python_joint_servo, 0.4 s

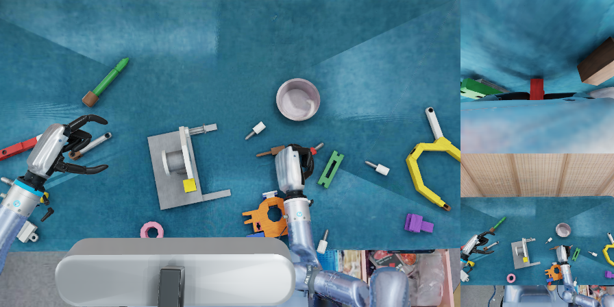R joints 28 -119 16 -64 -67 68 -109, 421 -227 25, 40 -55 -73, 81 59 0, 14, tips -14 96 109, -32 105 138, -35 76 91, -47 74 74, -61 70 60. L joints -29 -63 -6 -91 93 68 -53, 395 223 270, 4 -98 -17, 96 0 27, 79, tips 14 79 137, 30 142 150, 31 83 91, 43 84 73, 56 79 58. Camera 235 -33 1152, 16 0 -99, 1 -100 0
right.servo_j([0.493, -2.081, 0.275, -1.126, -1.168, 1.186, -1.898])
right.gripper.move(0.014)
right.move_thumb(-0.014, 0.096, 0.109)
right.move_index(-0.032, 0.105, 0.138)
right.move_middle(-0.035, 0.076, 0.091)
right.move_ring(-0.047, 0.074, 0.074)
right.move_little(-0.061, 0.070, 0.060)
left.servo_j([-0.501, -1.100, -0.097, -1.592, 1.620, 1.187, -0.921])
left.gripper.move(0.079)
left.move_thumb(0.014, 0.079, 0.137)
left.move_index(0.030, 0.142, 0.150)
left.move_middle(0.031, 0.083, 0.091)
left.move_ring(0.043, 0.084, 0.073)
left.move_little(0.056, 0.079, 0.058)

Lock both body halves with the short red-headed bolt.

right.servo_j([0.481, -2.011, 0.289, -1.284, -1.134, 1.199, -1.992])
right.gripper.move(0.000)
left.gripper.move(0.083)
left.move_thumb(0.014, 0.080, 0.136)
left.move_index(0.030, 0.141, 0.150)
